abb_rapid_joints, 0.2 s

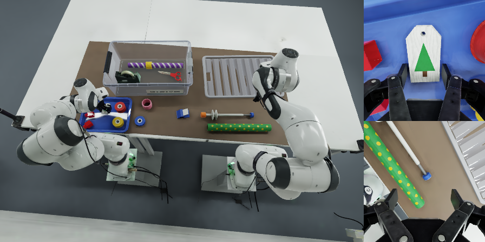R joints -1 -39 -1 -143 0 105 -64, 352 -414 248, 0 1 -100, 89 -45 -1, 88. L joints -7 -29 36 -168 24 142 17, 287 556 13, 0 -1 -100, -12 -99 1, 56. Camera -240 -4 1171, 39 2 -92, 7 -100 1
T_ROB_R: MoveAbsJ [-1.2,-39.1,-1.3,-142.6,0.0,104.9,-63.9], vmax, fine, tool0;
T_ROB_R: g_MoveTo 88.4;
T_ROB_L: MoveAbsJ [-6.7,-28.8,35.7,-167.6,24.0,142.0,16.9], vmax, fine, tool0;
T_ROB_L: g_MoveTo 56.5;

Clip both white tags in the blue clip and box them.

T_ROB_L: MoveAbsJ [-7.0,-27.1,36.2,-168.0,24.2,144.2,16.9], vmax, fine, tool0;
T_ROB_L: g_MoveTo 57.1;
